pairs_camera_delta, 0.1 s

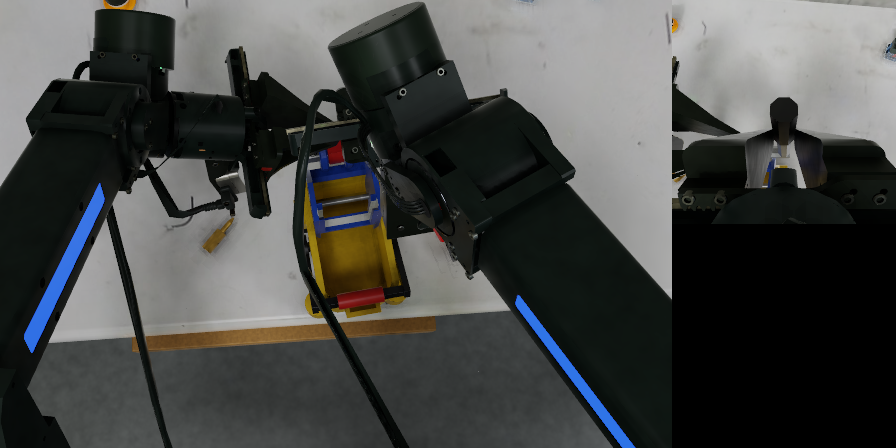R 41 -107 587, -10 -34 94, 98 -17 5, 18. L -10 -86 623, 91 0 42, 19 90 -39, 16. Camera 759, 0 -24 -97

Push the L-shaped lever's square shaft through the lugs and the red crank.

R: position x=-9 y=+1 z=-1 rotation rx=-0.2 ry=-1.7 rz=-0.6 grip=-18 | L: position x=+0 y=+0 z=+0 grip=-16
